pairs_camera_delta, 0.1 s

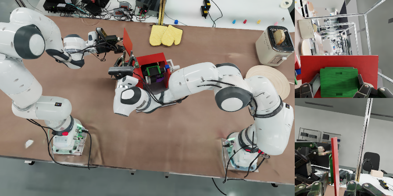R -104 -245 981, 6 -93 35, 98 -1 -21, 33. L -116 -306 1002, 98 -4 -21, -21 -32 -92, 68. Camera 1110, 1 -44 -90

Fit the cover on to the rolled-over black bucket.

R: position x=-5 y=-11 z=+1 rotation rx=+1.6 ry=-0.2 rz=-0.9 grip=+1 | L: position x=+0 y=+0 z=+0 grip=-40
